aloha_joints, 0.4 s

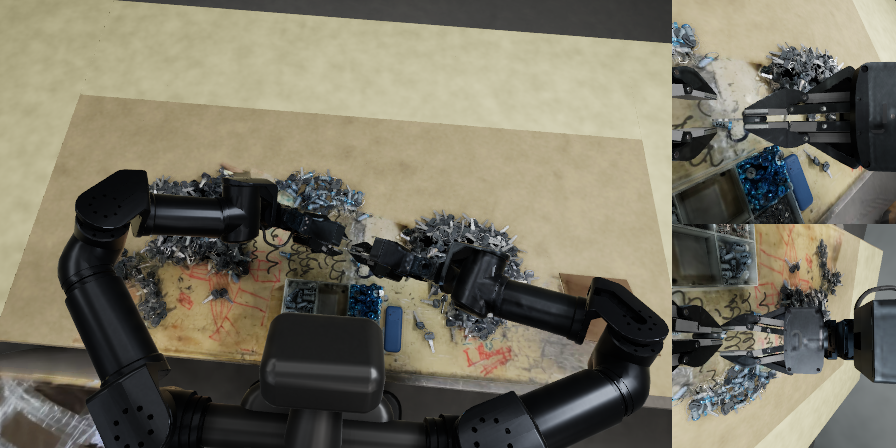R joints -77 -65 104 -130 -52 19 2, 383 -56 177, 35 74 -58, 94 -26 23, 6. L joints -97 37 -122 -108 49 13 -23, 412 -7 144, 3 -63 -77, -93 26 -25, 28. Camera 29 -14 1200, 38 1 -93, 9 -100 2
[-1.695, 0.644, -2.138, -1.883, 0.854, 0.230, -0.396, 0.27, -1.348, -1.137, 1.813, -2.266, -0.909, 0.333, 0.029, 0.06]

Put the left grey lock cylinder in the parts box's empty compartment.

[-1.754, 0.635, -2.213, -1.884, 0.827, 0.377, -0.473, 0.27, -1.375, -1.231, 1.813, -2.321, -0.897, 0.334, 0.069, 0.00]
